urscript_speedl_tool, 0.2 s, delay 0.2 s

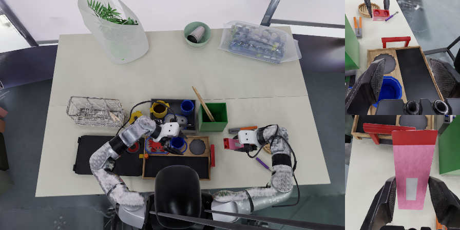R 255 1005 276, -64 77 2, -5 -6 100, 40. L 40 942 256, 82 50 -28, -24 -16 -96, 61. Camera 1103, 0 93 37, 100 0 0

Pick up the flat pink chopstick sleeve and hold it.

speedl(in_tool([0.089, -0.009, 0.015, -0.13, 0.69, 0.06]), a=5) # right
rq_move(255) # right
speedl(in_tool([0.052, 0.009, -0.020, -0.08, 0.69, 0.12]), a=5) # left
rq_move(67) # left
